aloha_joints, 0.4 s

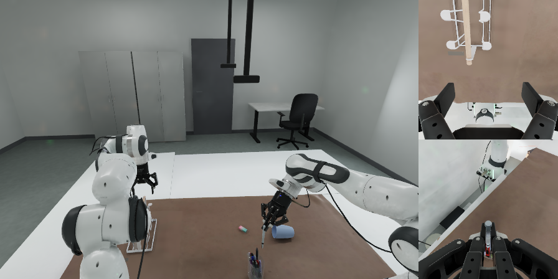R joints -2 -24 16 -131 51 88 -122, 295 -110 296, -43 61 -66, 79 61 4, 9. L joints -4 -2 3 -93 -2 84 0, 513 436 337, -15 -3 -99, 5 -100 3, 88. Camera -411 180 976, 93 -7 -36, -7 -100 0
[-0.063, -0.040, 0.044, -1.618, -0.041, 1.468, -0.002, 0.99, -0.033, -0.421, 0.278, -2.287, 0.887, 1.543, -2.131, 0.10]

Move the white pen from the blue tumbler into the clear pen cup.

[-0.063, -0.040, 0.044, -1.618, -0.041, 1.468, -0.002, 1.00, -0.033, -0.401, 0.307, -2.361, 0.886, 1.633, -2.208, 0.00]
